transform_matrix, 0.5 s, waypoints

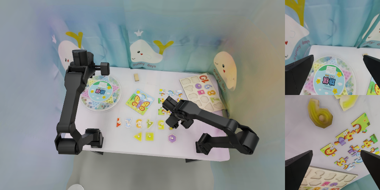R 178 -153 83, 31 -4 -95, 63 75 18, 84. L 351 316 299, 78 2 -62, 2 -100 -1, 86. Camera -149 42 953, 46 1 -89, 5 -100 1
right matrix: -0.706 0.634 0.315 0.178 0.657 0.753 -0.045 -0.153 -0.265 0.175 -0.948 0.083; gripper: 0.084
left matrix: 0.620 0.023 0.784 0.351 0.006 -1.000 0.025 0.316 0.784 -0.011 -0.620 0.299; gripper: 0.086

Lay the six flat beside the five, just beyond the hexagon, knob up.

right matrix: 0.035 0.904 0.425 0.239 0.997 -0.062 0.048 -0.227 0.070 0.422 -0.904 0.176; gripper: 0.086
left matrix: 0.619 0.023 0.785 0.351 0.005 -1.000 0.025 0.316 0.785 -0.011 -0.619 0.299
